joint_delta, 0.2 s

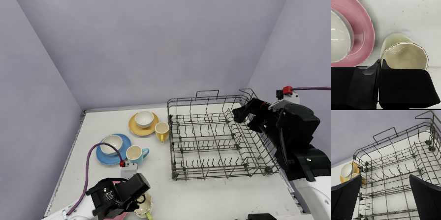R joints -2 55 67 -25 1 23, 325 -300 369, 97 -4 -23, -13 -92 -38, 88. L joints -58 63 47 -60 -21 -55, 129 159 110, 42 -1 -91, 1 -100 1, 3. Camera -44 15 812, 69 -3 -73, -7 -100 -3

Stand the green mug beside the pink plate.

L500500500500500500524
